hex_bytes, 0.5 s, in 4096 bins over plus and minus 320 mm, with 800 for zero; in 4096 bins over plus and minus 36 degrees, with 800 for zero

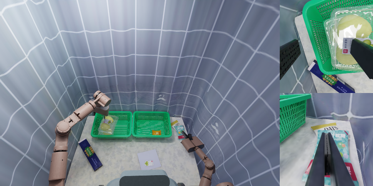R 410 1172 650, -31 30 90, 95 8 30, 0. L -304 1020 716, -15 97 19, 95 19 -23, 82. Camera 1229, 2 72 69, 100 -3 0

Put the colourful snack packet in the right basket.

7D881D8917A376480DFFF800800800800800800000
